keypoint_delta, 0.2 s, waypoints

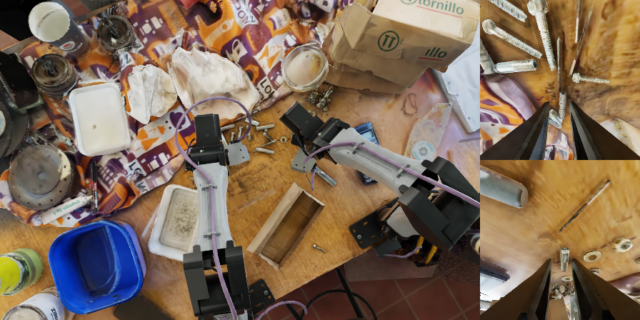R 194 934 104, 8 98 18, -95 2 30, 29. L -80 929 31, -12 99 1, 33 5 -94, 28. Camera 948, 0 100 4, 100 0 0

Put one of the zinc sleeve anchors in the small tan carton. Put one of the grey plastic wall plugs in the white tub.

R500505502494501503502499500 L500509500499498497502501488
